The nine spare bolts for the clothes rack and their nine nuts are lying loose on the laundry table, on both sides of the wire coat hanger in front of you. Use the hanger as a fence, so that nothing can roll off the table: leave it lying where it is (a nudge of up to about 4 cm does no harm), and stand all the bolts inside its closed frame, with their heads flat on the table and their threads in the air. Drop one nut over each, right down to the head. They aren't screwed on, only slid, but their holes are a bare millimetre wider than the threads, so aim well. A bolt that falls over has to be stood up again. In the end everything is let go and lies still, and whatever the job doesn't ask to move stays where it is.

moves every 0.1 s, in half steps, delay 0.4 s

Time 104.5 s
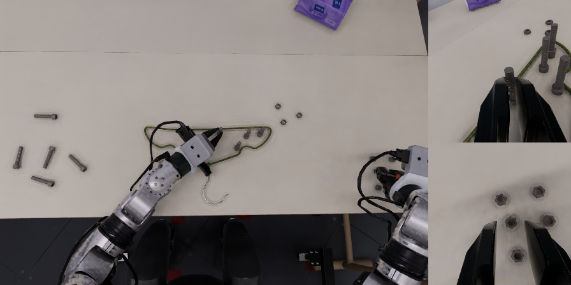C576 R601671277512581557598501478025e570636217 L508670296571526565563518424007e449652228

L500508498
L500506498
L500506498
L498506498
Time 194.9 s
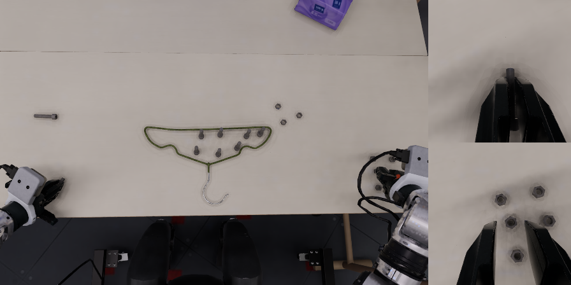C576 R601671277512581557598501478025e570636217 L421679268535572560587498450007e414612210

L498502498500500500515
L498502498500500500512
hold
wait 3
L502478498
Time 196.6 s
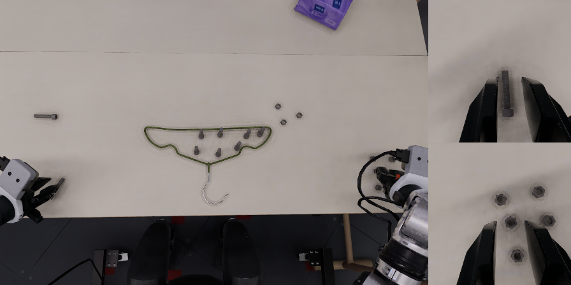C576 R601671277512581557598501478025e570636217 L421671268540578548582493443020e415602215

L480520467448518516500
L479514471449518520500
L480508475451516522500
L478504479453514526500
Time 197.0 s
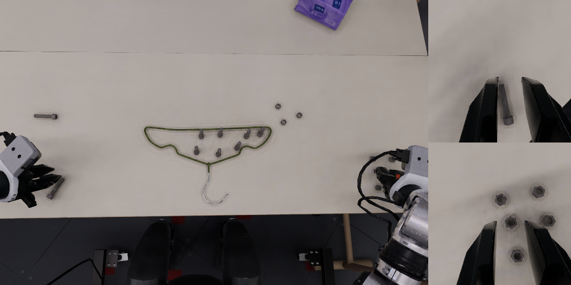C576 R601671277512581557598501478025e570636217 L424668272548583527572480434020e416604221

L479502481456512529500
L481502485459510535500
L482502487461508537500
L482502489468502542500
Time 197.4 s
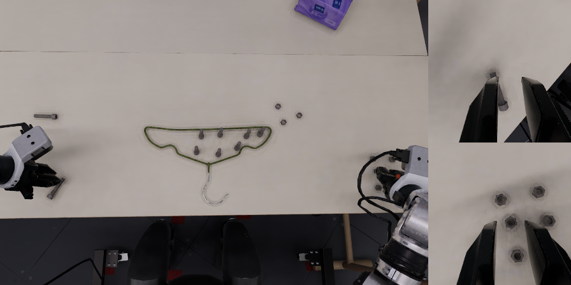C576 R601671277512581557598501478025e570636217 L424669270543590498565468431020e417611229

L483502493472498543500
L485500494479492546500
L491502493483490545500
L489504494492484548500
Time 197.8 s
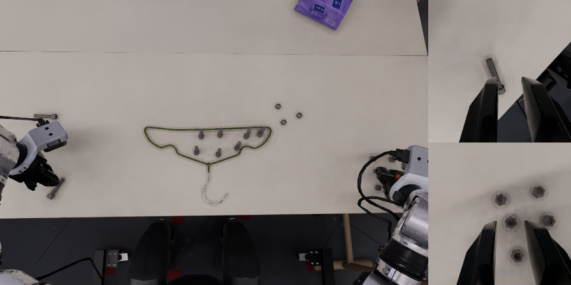C576 R601671277512581557598501478025e570636217 L423669269525593474565464433020e421613238

L492500499499480547500
L492498503506480539500
L491496508509482533500
L495496509510488523500e510488513
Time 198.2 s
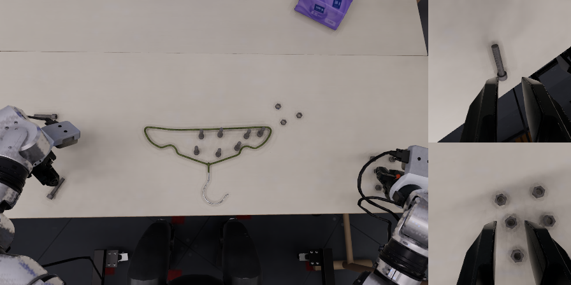C576 R601671277512581557598501478025e570636217 L422669268503593463576474441020e426613244

L495496509511492516500e508484511
L500496502505494507500
hold
L499494506
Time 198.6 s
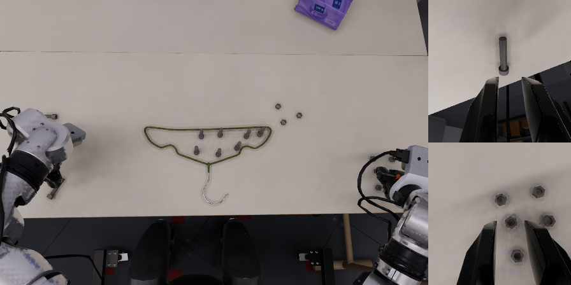C576 R601671277512581557598501478025e570636217 L421670268487592463586492449020e428613247

L501494508
L500494510
L500494510
L502494510
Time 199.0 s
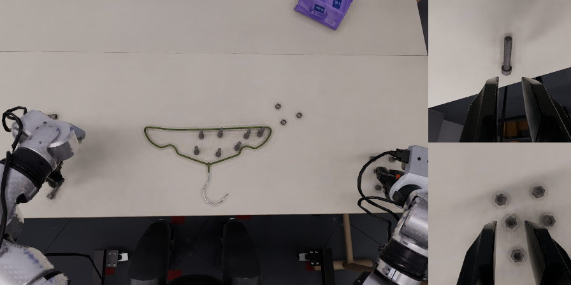C576 R601671277512581557598501478025e570636217 L421670267484592464588497452020e429612248

L502494510
L502494510
L502494510
L502494510
L501494508
L499496506
L499498504
L499498504
L499498504
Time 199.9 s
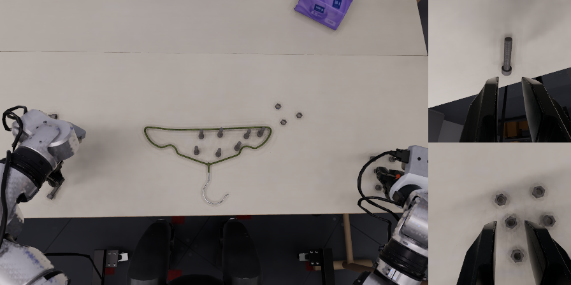C576 R601671277512581557598501478025e570636217 L421670268484592465588497452020e429612248

L501498504
L501498504
hold
L498498502
L498498502
L501498504
L501498504
L500498502
L500496502
L500498502
L501510504
L501524504
L501534504
L501534506
L501530506
L499528504
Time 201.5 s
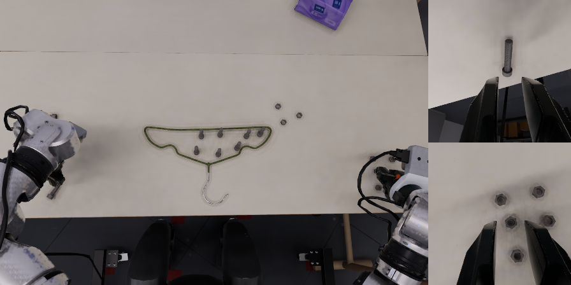C576 R601671277512581557598501478025e570636217 L421671268483592465587498451020e429613249

L496524503
L499522504
L499512504
L498506502
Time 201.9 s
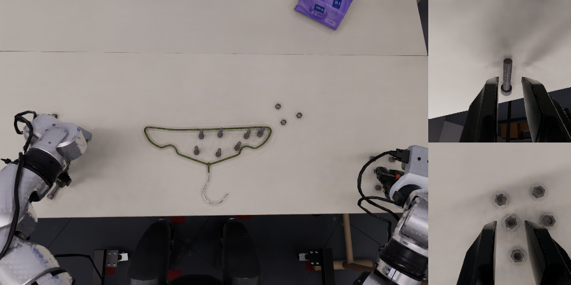C576 R601671277512581557598501478025e570636217 L422677268483592465587498451020e431617249

L500506500
L500506500
L500506502500504500479
L500506500500504500479
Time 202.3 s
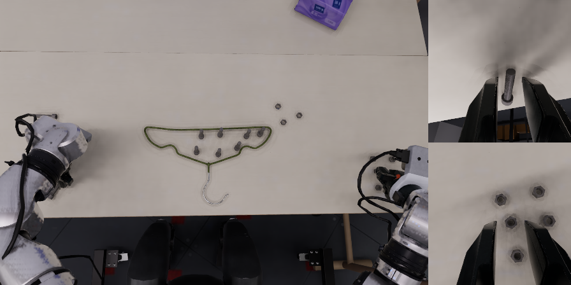C576 R601671277512581557598501478025e570636217 L421679268484592465589498454021e432619249

L496506501500506502491
L494504501501506504494
L494504501501506504494
L494504501500506502494
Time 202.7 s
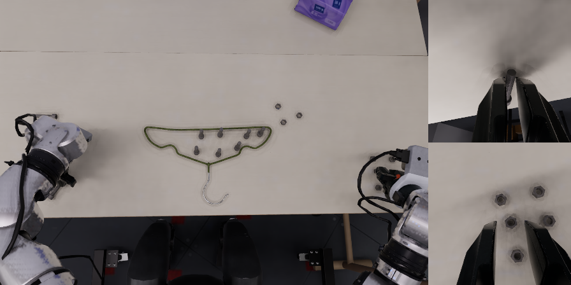C576 R601671277512581557598501478025e570636217 L422679268485593465589497455008e432619249

L494480501
L496456501
L498460498
L499482496
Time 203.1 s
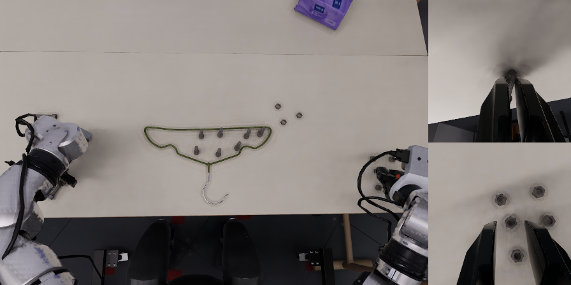C576 R601671277512581557598501478025e570636217 L422679268485593465589497455007e432619249

hold
L496498501
L496498501
L496498501
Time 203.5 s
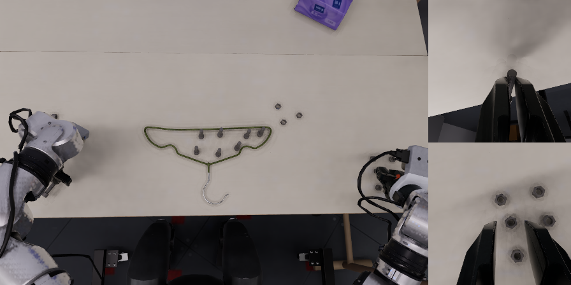C576 R601671277512581557598501478025e570636217 L421674269484593466588498452007e430615249

L496498501
L496498501
L496498501
L496498501
L496498501
L496498501
L496498501
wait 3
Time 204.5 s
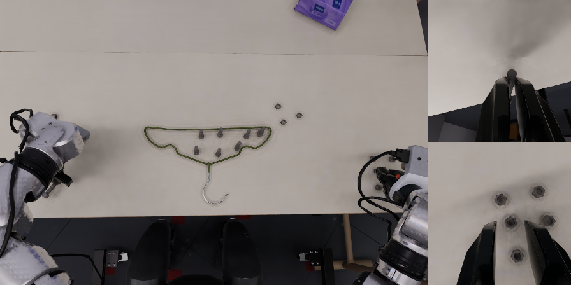C576 R601671277512581557598501478025e570636217 L421674268484593466588498452007e430615249

L513490506507500495494
L526482510515502490494
L546478519525504478494
L563478524530506471494
L572474531535506466494
L577470536539506465494
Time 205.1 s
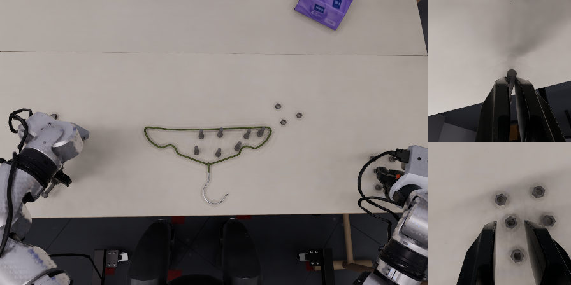C576 R601671277512581557598501478025e570636217 L422673269484593468588498452007e429615248

L575470537541506465494
L575470539541508465494
L577472538541508465494
L577474536541508465494
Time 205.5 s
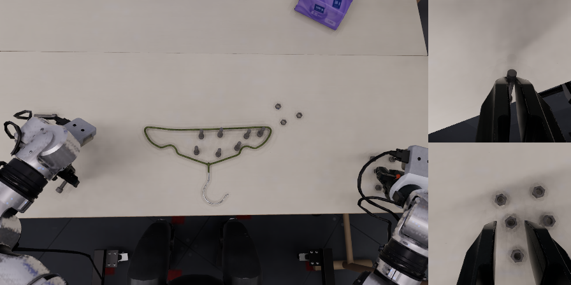C576 R601671277512581557598501478025e570636217 L431670271498599483585493449007e426615244

L576474534541506465494
L575472537541506465494
L571472537541506465494
L569474536541506467494
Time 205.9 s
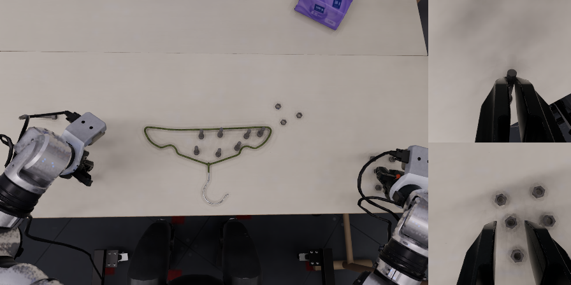C576 R601671277512581557598501478025e570636217 L442668276516599504582489444007e424620239

L566474534541508467494
L566474534543508467494e508534472
L562478535544506469494e507532468
L572482531541508465494
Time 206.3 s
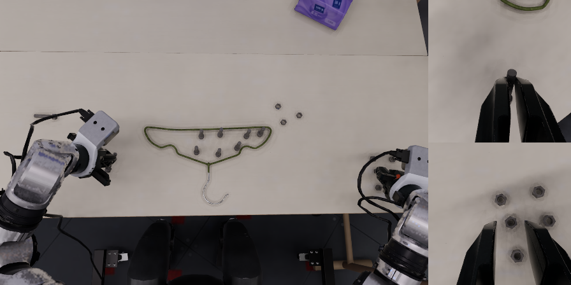C576 R601671277512581557598501478025e570636217 L454666281535591523578486439007e425629235

L576488530541508465494
L570494531541508467494
L546496521529506479494
L539496518525504482494
